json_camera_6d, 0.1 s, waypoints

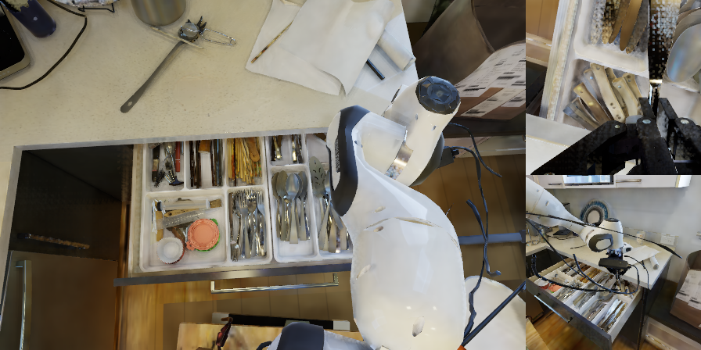R 277 -60 866, 2 19 98, -94 33 -5, 11. Camera 858, 0 -28 -96
{"arm": {"position": [0.277, -0.060, 0.866], "rotation": [0.328, 0.926, -0.188, -0.944, 0.325, -0.047], "gripper": 0.011}}

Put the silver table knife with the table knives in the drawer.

{"arm": {"position": [0.312, 0.045, 0.941], "rotation": [0.075, 0.980, -0.185, -0.996, 0.084, 0.042], "gripper": 0.000}}
